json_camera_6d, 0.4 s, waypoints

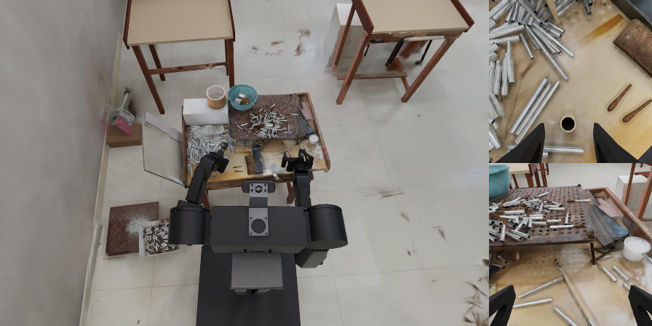R 248 -44 1320, -2 -69 72, 100 2 5, 99. L -107 -7 1361, 30 -5 95, 84 49 -24, 42. Camera 1263, 1 -46 -89
{"right": {"position": [0.248, -0.044, 1.320], "rotation": [0.045, -0.722, -0.690, 0.999, 0.016, 0.048], "gripper": 0.099}, "left": {"position": [-0.107, -0.007, 1.361], "rotation": [0.456, -0.870, -0.190, 0.839, 0.491, -0.236], "gripper": 0.042}}

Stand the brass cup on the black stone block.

{"right": {"position": [0.249, -0.046, 1.319], "rotation": [0.045, -0.722, -0.690, 0.999, 0.016, 0.048], "gripper": 0.099}, "left": {"position": [-0.106, -0.001, 1.388], "rotation": [0.451, -0.871, -0.193, 0.841, 0.488, -0.234], "gripper": 0.042}}
